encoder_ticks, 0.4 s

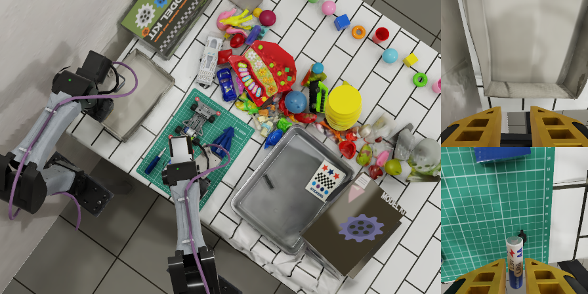R joints 46 97 64 -60 6 46, 204 -45 66, 2 -12 -99, -1 -99 12, 12. L joints 13 80 58 -68 -1 12, 216 283 113, 0 1 -100, 2 -100 -1, 20. Camera 213 -105 1422, 8 5 -100, 60 -80 1
2566,3157,2776,1360,2113,2576,12,2200,2957,2708,1272,2040,2185,20

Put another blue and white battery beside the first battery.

2631,3200,2814,1413,2045,2609,0,2200,2957,2708,1272,2040,2185,20
